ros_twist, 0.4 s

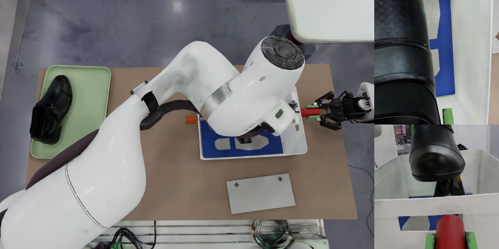R 518 -423 107, -6 100 0, 100 6 0, 29. L 441 -142 207, -13 2 -99, -99 -6 13, 5. Camera 305 3 847, 23 -1 -97, -2 -100 0

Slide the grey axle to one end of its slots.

right_twist: {linear: {x: 0.004, y: -0.001, z: -0.003}, angular: {x: 0.00, y: 0.00, z: 0.00}}
right_gripper: {position: 0.000}
left_twist: {linear: {x: -0.056, y: -0.009, z: 0.002}, angular: {x: 0.02, y: 0.00, z: -0.05}}
left_gripper: {position: 0.000}
